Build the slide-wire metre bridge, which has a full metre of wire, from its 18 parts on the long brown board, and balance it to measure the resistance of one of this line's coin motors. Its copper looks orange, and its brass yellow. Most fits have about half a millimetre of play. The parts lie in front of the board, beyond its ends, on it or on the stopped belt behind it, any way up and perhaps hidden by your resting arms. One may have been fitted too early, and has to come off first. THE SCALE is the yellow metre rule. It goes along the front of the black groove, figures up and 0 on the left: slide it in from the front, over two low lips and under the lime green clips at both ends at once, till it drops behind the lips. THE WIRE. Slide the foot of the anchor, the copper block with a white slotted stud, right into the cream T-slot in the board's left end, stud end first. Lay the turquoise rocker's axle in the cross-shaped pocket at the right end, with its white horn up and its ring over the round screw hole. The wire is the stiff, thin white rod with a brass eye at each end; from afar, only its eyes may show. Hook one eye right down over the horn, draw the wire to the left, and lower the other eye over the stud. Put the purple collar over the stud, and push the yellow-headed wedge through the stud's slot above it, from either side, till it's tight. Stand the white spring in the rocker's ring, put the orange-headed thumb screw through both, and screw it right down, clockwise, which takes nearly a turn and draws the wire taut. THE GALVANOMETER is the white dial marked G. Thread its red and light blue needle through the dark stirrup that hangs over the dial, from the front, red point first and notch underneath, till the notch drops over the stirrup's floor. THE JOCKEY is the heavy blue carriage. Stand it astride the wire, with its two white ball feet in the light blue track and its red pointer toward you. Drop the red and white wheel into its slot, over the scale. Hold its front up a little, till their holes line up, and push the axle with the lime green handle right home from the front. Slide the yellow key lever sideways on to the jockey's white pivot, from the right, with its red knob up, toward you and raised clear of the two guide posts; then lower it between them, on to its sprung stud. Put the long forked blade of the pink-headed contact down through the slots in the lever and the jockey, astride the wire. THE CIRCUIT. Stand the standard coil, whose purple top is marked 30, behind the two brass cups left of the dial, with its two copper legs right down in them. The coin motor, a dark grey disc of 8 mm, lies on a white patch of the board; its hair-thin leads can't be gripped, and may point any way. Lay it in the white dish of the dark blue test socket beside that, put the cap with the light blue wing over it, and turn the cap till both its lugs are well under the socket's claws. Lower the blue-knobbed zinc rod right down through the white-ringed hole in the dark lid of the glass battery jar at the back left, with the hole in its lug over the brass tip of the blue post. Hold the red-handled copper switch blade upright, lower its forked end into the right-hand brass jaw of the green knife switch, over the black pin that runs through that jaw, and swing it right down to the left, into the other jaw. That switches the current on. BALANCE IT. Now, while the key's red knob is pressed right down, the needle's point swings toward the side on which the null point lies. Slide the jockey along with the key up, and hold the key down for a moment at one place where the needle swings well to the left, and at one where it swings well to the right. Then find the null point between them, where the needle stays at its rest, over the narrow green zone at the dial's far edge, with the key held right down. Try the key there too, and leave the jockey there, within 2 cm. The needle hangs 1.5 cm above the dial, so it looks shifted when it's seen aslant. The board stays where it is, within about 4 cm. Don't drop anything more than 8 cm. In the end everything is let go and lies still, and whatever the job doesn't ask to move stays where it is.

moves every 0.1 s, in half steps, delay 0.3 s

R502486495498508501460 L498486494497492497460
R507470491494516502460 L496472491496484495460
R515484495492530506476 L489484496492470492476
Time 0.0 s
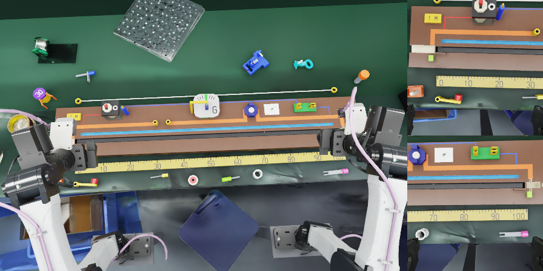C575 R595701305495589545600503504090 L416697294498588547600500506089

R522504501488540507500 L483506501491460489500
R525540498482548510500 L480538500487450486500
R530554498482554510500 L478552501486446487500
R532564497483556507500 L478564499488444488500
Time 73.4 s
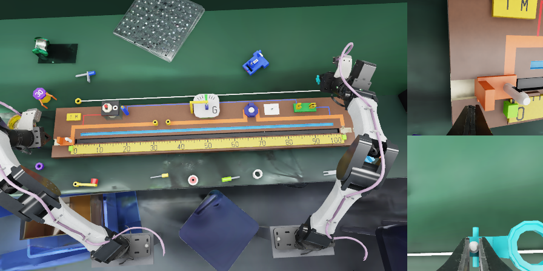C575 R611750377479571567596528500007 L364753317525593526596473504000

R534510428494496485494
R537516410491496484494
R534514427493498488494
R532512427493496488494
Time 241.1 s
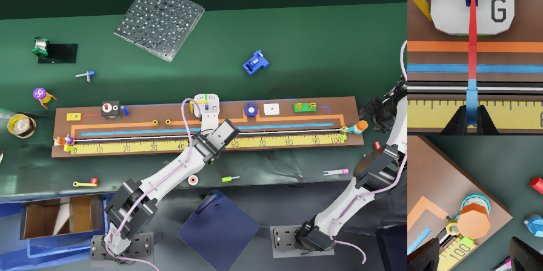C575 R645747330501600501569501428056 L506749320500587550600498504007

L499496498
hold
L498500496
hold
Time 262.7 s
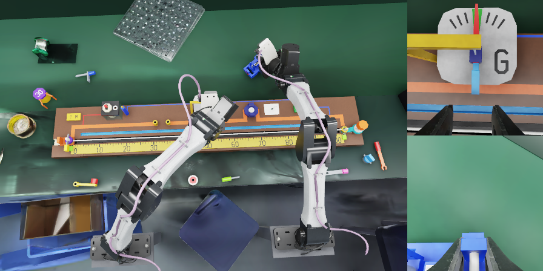C575 R556760405458555572578481560016 L504745335497587548600501504029

R495468509512498502490
R498484505507498501490
hold
R499512498
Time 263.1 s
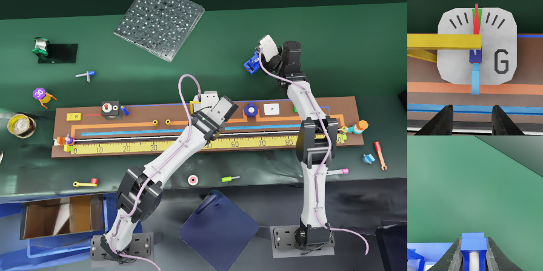C575 R556755407457551574578479559016 L504745335497587548600501504029

R498516496
R501516497
R503516497
R501514497
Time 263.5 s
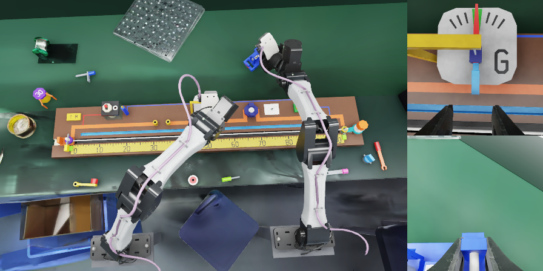C575 R555751408456548576578477559016 L504745335497587548600501504029

R501514497
R501514497
R501514497
R501514497
R491488480495492498490 L489470496
R482462462492486497490 L479440492
R465438430489472496490 L451418488496498502500
R451414408488462497490 L430392489496496500500
R442414401490458498490 L413394496
R436434401491458499490 L410412498498496496500
R435470400488460498490 L419440494496498500500
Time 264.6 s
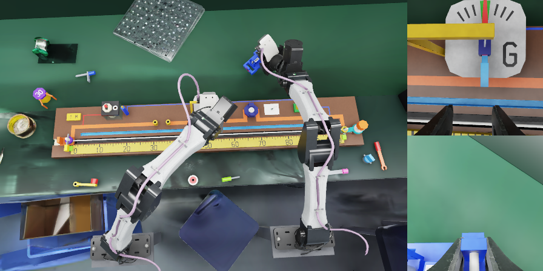C575 R554749403453552571573478564016 L501744333494589545600504505029

R435506395482460499490 L420472487492502501500
R439522394478460499490 L418488481490502502500
R444520396480462500490 L415488480489502500500
R446510395483464501490 L419476489
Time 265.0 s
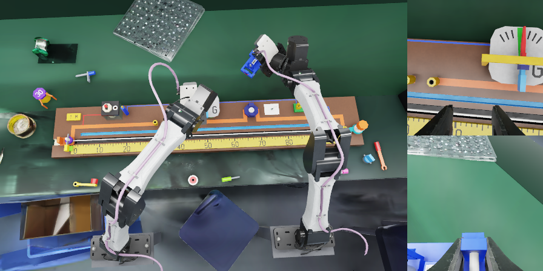C575 R546734392441551563560476576016 L487732335493589545599503510029

R444500391486462504490 L426472490498502496500
R444496396486464504490 L432476488
R443496394487462506490 L447480493500504496500
R442502390485462506490 L456486495502504495500
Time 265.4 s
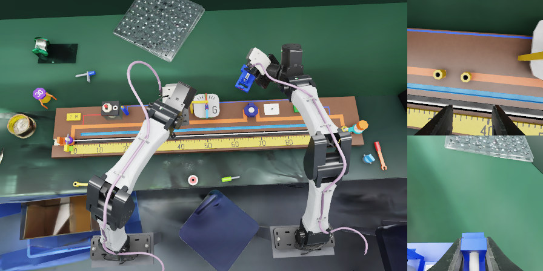C575 R539737379433555549547481586016 L473734332490592538599506512029

R445510389481464506490 L465488500502504495500
R445514387479464507490 L480486500504504494500
R446514384479464507490 L494480502507504495500
R449514387480464509490 L503476503507504495500
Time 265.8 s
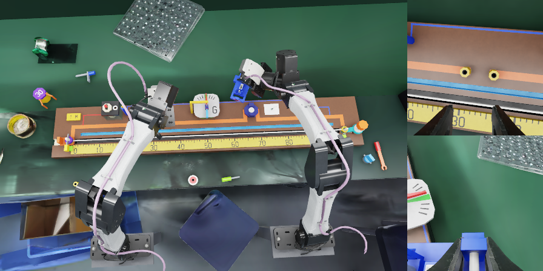C575 R531735367426555538534481592016 L462734331489593535599507513029

R448518385480464509490 L505474502507504495500
R448520385478464510490 L504474500507504495500
R452522388478468510490 L506474499507504495500
R454532387478468510490 L504476500507502495500
